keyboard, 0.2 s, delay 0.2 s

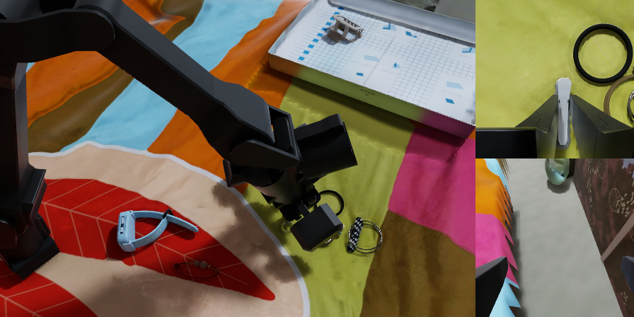R 639 256 -28, 48 65 59, 77 0 -63, 86. L 95 517 409, 35 84 41, 50 20 -84, 9. Camera 549, 0 72 69, 100 0 0

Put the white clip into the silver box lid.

L> x9
